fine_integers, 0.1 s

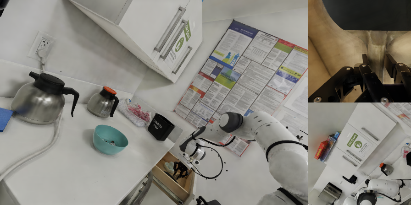R 497 -432 -137, -4 1 -100, 99 13 -4, 32. Camera 48 656 384, 70 -70 -12, -55 -64 53
49713,-43227,-13737,-20535,-23327,336,3206

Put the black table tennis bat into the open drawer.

50780,-43594,-14412,-20737,-23518,136,2
